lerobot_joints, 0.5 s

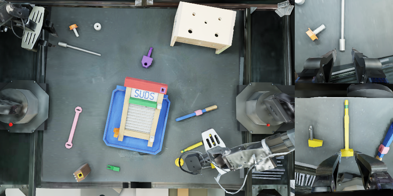R joints 33 -7 43 0 53 10, -139 -253 62, 1 -1 -100, 91 40 0, 28. L joints 75 -2 41 -16 53 -82, 254 344 60, -7 -22 -97, -97 24 2, 31. Camera -4 -1 859, 5 -2 -100, 1 -100 2
{"right_j1.pos": 32.9, "right_j2.pos": -6.8, "right_j3.pos": 43.1, "right_j4.pos": -0.2, "right_j5.pos": 53.2, "right_j6.pos": 9.6, "right_grip.pos": 46, "left_j1.pos": 75.3, "left_j2.pos": -2.1, "left_j3.pos": 40.6, "left_j4.pos": -16.4, "left_j5.pos": 52.8, "left_j6.pos": -81.6, "left_grip.pos": 52}

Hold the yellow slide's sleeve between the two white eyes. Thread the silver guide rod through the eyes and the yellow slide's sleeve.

{"right_j1.pos": 32.8, "right_j2.pos": -2.1, "right_j3.pos": 45.9, "right_j4.pos": -0.3, "right_j5.pos": 46.9, "right_j6.pos": 9.6, "right_grip.pos": 44, "left_j1.pos": 73.6, "left_j2.pos": 2.3, "left_j3.pos": 42.6, "left_j4.pos": -18.7, "left_j5.pos": 46.3, "left_j6.pos": -79.5, "left_grip.pos": 51}
